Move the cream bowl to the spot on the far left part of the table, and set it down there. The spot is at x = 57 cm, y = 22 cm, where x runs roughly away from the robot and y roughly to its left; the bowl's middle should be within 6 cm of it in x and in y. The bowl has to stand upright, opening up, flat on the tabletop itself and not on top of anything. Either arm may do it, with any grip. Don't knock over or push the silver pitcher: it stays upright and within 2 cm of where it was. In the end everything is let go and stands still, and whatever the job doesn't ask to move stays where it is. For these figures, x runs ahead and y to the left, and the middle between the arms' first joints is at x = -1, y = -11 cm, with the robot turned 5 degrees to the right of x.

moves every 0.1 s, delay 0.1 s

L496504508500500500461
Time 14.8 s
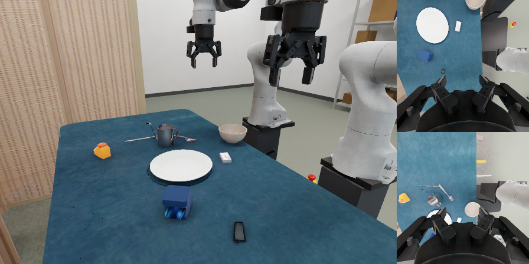C522 R505530487502600499592499540085e613443534 L552528372499600500593501537085e661443418

L493508516500500500461
L486516530501499498464
L482520537502498497473
L476524547503497495481
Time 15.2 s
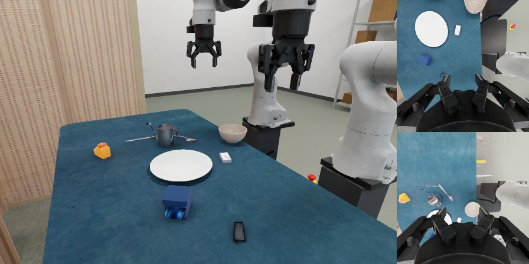C522 R505530487502600499592499540085e613443534 L548533383501600501593498537056e657441417

L475525552503496494490
L474527554503496493500
L474527553503496494500
L475528552503496494500
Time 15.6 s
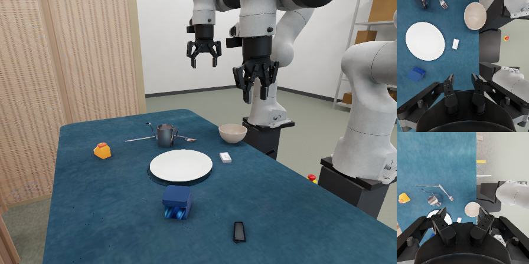C522 R505530487502600499592499540085e613443534 L538545406510599506590488542046e641437413

L476528553503496494500
L476529553503496494500
L475530552504496494500
L477531551504496494500
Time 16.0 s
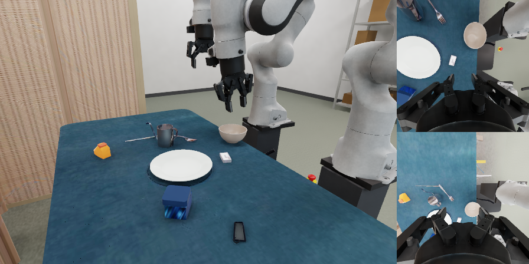C522 R505530487502600499592499540085e613443534 L528557429519598511586478546046e620437410

L478533551503496493500
L482532546502497494500
L484531540502497495500
L489527528502497497500
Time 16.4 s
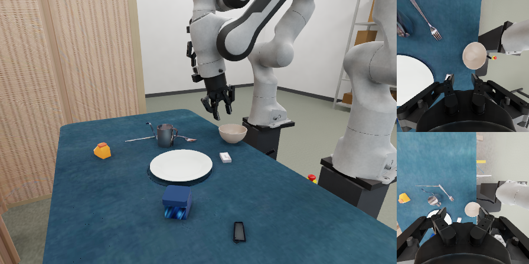C522 R505530487502600499592499540085e613443534 L521571449527595516581469549046e599441409

L493526523
L498521515
L501518510
L500509502
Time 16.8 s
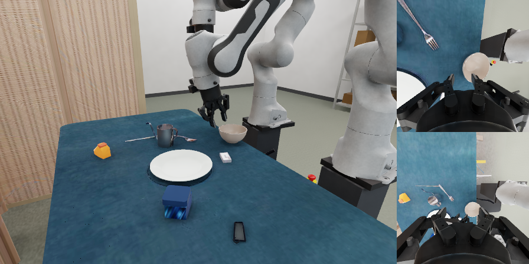C522 R505530487502600499592499540085e613443534 L520580456528594518580467550046e589446409

L499503499
hold
hold
hold
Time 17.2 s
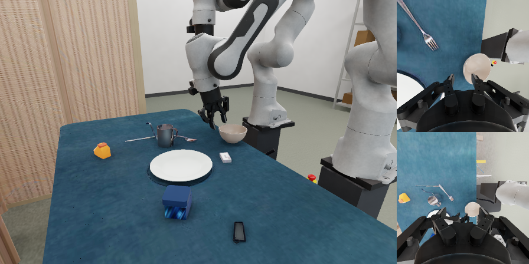C522 R505530487502600499592499540085e613443534 L520580456527595518580467550046e587447410

L503509502
L505517505
L507527509
L507531510
L505524506
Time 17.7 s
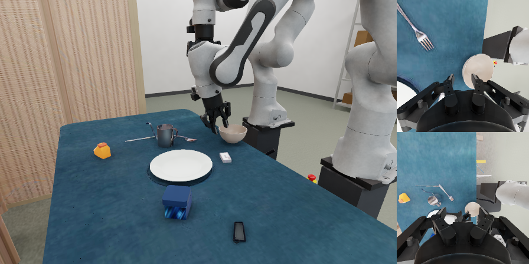C522 R505530487502600499592499540085e613443534 L523589459528594518580467550046e584449410

L503518503
L500507501
L500503501
hold
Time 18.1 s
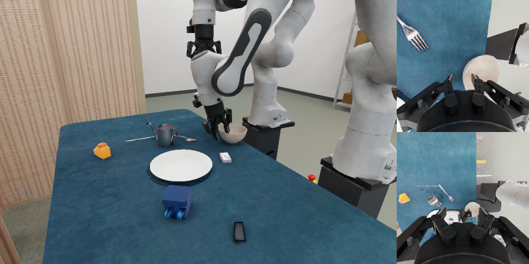C522 R505530487502600499592499540085e613443534 L524594460528594518580467550046e581451411

hold
hold
L500501500500500499460
L500501500500500499460
L500502500500500500460
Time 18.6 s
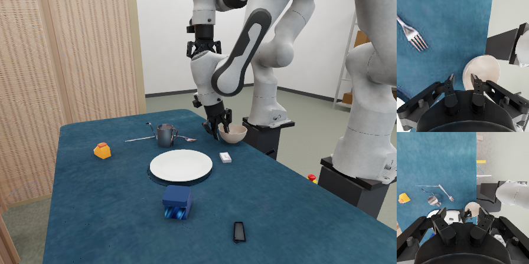C522 R505530487502600499592499540085e613443534 L524594459528594518580467550034e581451411

L500502500500500500466
L501501501500500500475
L500501500500500500483
L500500500500500500492
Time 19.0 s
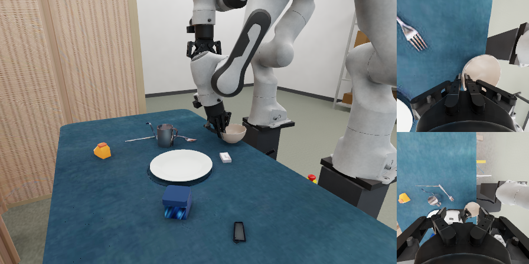C522 R505530487502600499592499540085e613443534 L524594460528594518580467550007e581451411

L500500500500500500493
L499492500500500500493
L499484500
L500473500
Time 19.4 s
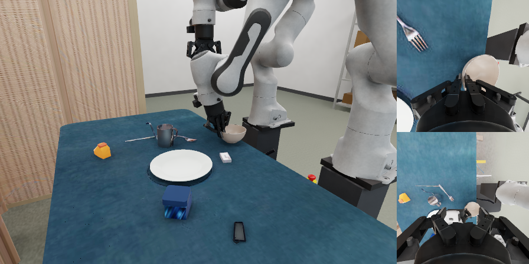C522 R505530487502600499592499540085e613443534 L523592459528595517580467550007e583450411

L502468500
L502473500
L502480500
L502492500
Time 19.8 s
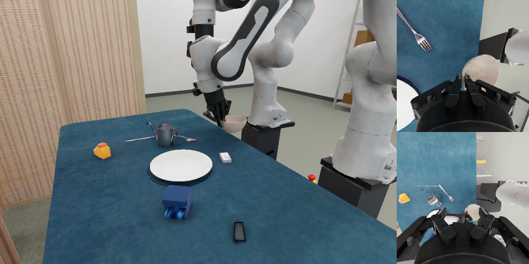C522 R505530487502600499592499540085e613443534 L524581460528595517580468550007e589446411

L501498500
hold
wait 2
L500498492
L498496482
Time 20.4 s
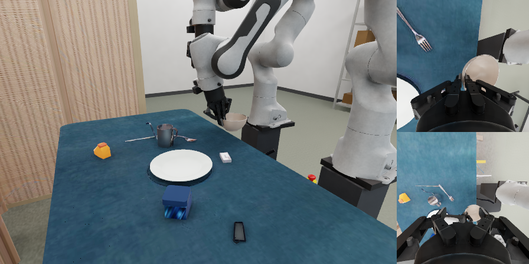C522 R505530487502600499592499540085e613443534 L524580459528594517580467550007e590445411

L497494464500505500493
L496494455500510500493
L495496444500516499493
L494497438500521499493
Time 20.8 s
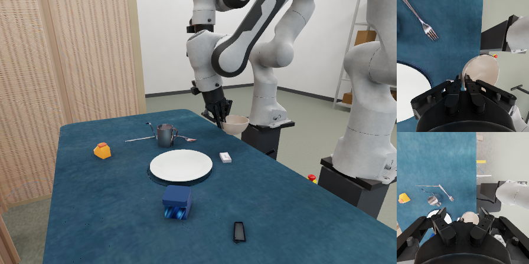C522 R505530487502600499592499540085e613443534 L522578441530594514587467538007e592444407

L493498435500523500493
L493498436500523500493
L494500437499523500493
L492499436499523500493
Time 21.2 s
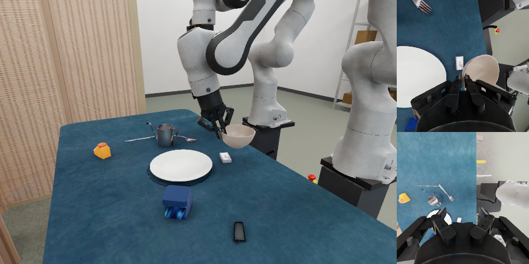C522 R505530487502600499592499540085e613443534 L519578413533594502594467505007e592444401

L492500437500523500493
L493500436500523499493
L493500436499523499493
L492500436499523500493
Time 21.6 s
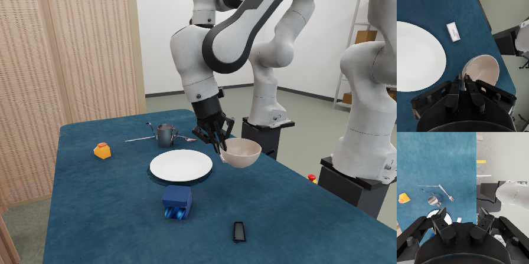C522 R505530487502600499592499540085e613443534 L516578385532594491590467472007e591445396

L492500437500523500493
L492500436500522500493
L492501436500522500493
L491501437500523500493
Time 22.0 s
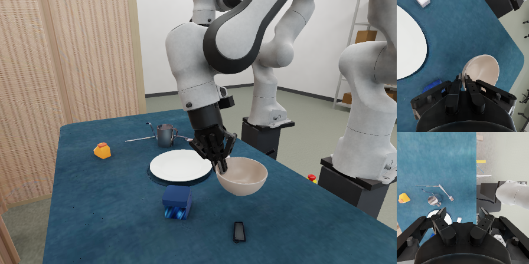C522 R505530487502600499592499540085e613443534 L513578358527594481575467443007e589447390

L492504438500522500493
L492506439500521500493
L493513449500515500493
L494518457499510501493
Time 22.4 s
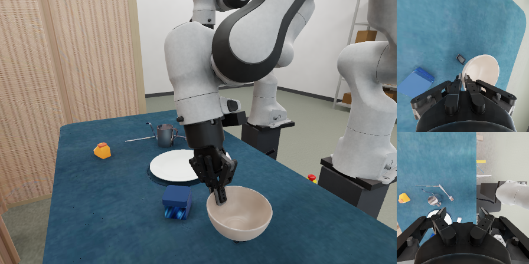C522 R505530487502600499592499540085e613443534 L510580333520594474556467424007e587451382

L494523472499505500493
L496525481
L497521491
L497516495
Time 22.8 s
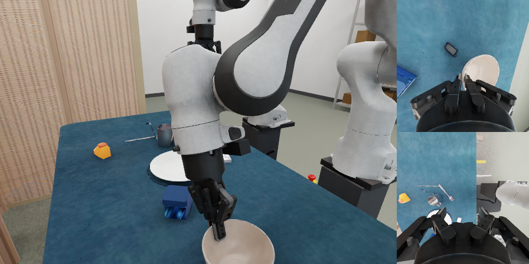C522 R505530487502600499592499540085e613443534 L508591324519594473553467422007e582456376

L499510498
L499508499
L499504499
hold
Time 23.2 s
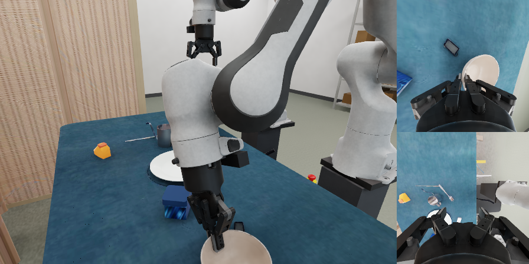C522 R505530487502600499592499540085e613443534 L508594324519594473553467422007e580459375

hold
hold
L500499500500500500539
L500498500500500500539
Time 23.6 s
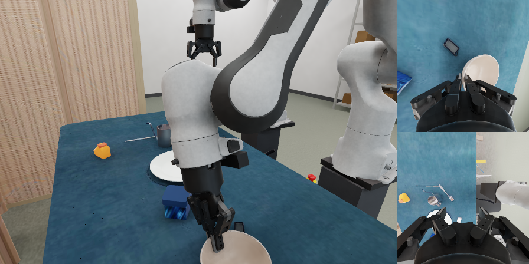C522 R505530487502600499592499540085e613443534 L508594324519594473553467422009e580458375

L498488503500500500537
L496479507500500500529
L494463512500500500521
L493456515500500500513
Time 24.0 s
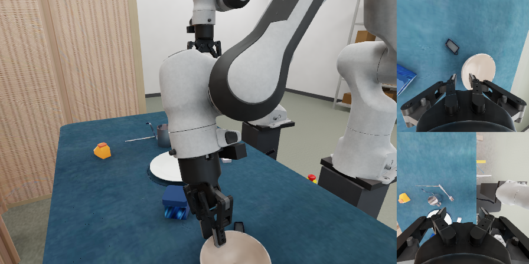C522 R505530487502600499592499540085e613443534 L506586326518594472553467422041e582456378

L495462512
L497473509
L499491504
L500498501
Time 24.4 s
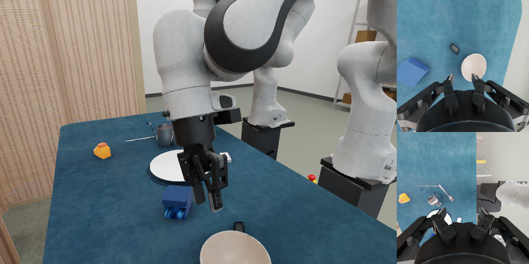C522 R505530487502600499592499540085e613443534 L504574330518594472553466422046e587451382

hold
hold
hold
hold
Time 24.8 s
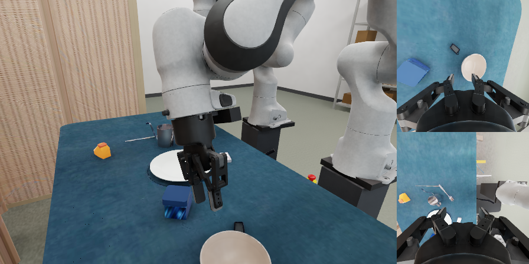C522 R505530487502600499592499540085e613443534 L504574330519594472553467422046e587451382

hold
hold
hold
hold
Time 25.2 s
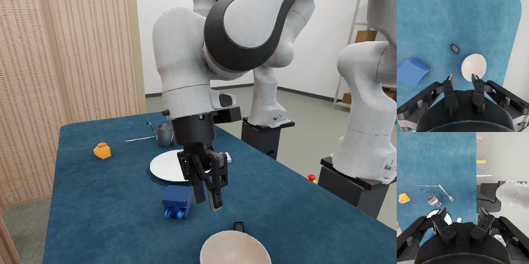C522 R505530487502600499592499540085e613443534 L504574330519594472553467422046e587451382

hold
hold
hold
hold
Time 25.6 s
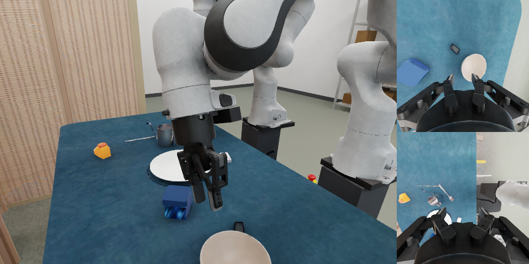C522 R505530487502600499592499540085e613443534 L504574330519594472553467422046e587451382

done
